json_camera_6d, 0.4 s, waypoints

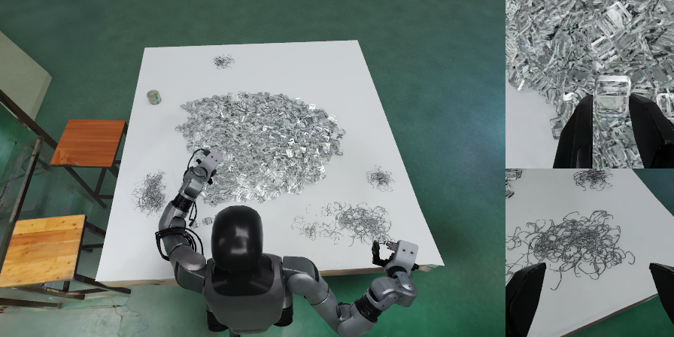R 421 243 861, 24 -40 89, 95 30 -12, 82. L -158 -1 1082, 21 -18 96, 74 67 -3, 26. Camera 1038, 0 -49 -87
{"right": {"position": [0.421, 0.243, 0.861], "rotation": [0.218, -0.866, -0.449, 0.946, 0.301, -0.121], "gripper": 0.082}, "left": {"position": [-0.158, -0.001, 1.082], "rotation": [0.640, -0.716, -0.279, 0.739, 0.673, -0.033], "gripper": 0.026}}

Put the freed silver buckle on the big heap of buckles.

{"right": {"position": [0.421, 0.244, 0.861], "rotation": [0.220, -0.865, -0.450, 0.945, 0.304, -0.121], "gripper": 0.082}, "left": {"position": [-0.156, -0.013, 1.113], "rotation": [0.628, -0.718, -0.299, 0.756, 0.655, 0.014], "gripper": 0.017}}
